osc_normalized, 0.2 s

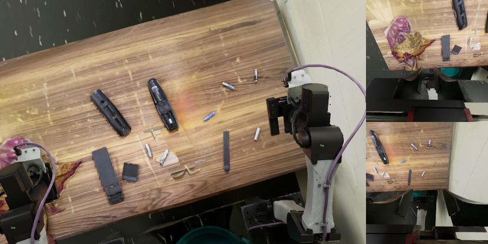R 275 -358 304, 48 -1 -88, -2 -100 0, 87. L 258 329 268, 44 -1 -90, -6 -100 -2, 31. Camera 187 -36 1438, 13 -3 -99, -25 -97 0

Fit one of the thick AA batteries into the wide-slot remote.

[0.000, 0.000, 0.000, 0.000, 0.000, 0.000, -1.00, 0.007, -0.320, -0.211, -0.013, -0.128, -0.228, 0.31]
